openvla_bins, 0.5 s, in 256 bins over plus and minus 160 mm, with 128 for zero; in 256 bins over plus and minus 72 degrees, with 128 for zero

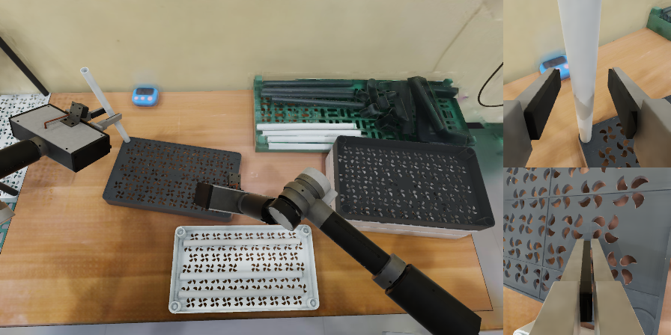R -80 65 711, -44 -2 90, 88 21 43, 0. L -316 -119 676, 40 -49 78, 88 45 -17, 31. Camera 718, 5 -44 -90

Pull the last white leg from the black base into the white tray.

128 128 128 128 128 128 0 128 126 122 128 128 128 0
